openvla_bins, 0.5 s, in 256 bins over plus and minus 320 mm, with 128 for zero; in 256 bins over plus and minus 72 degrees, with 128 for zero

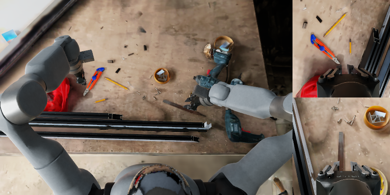R 206 35 1270, -36 15 92, 37 -88 30, 30. L -297 -72 1151, 0 33 94, 29 90 -32, 17. Camera 1257, 1 -33 -94

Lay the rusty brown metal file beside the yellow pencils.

127 131 131 128 127 129 73 128 128 128 128 128 128 42
